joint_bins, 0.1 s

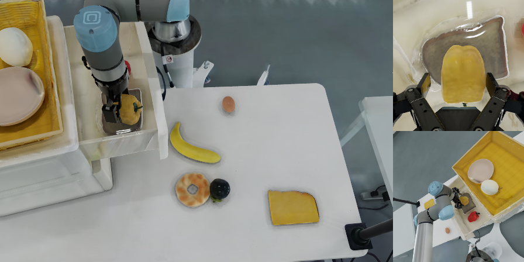R joints 118 -91 -108 -71 90 101, 487 106 227, 1 0 -100, -95 -30 -1, 84. Camera 830 466 999, -42 -17 -89, -42 91 3

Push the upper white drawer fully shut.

128 128 128 128 128 128 243
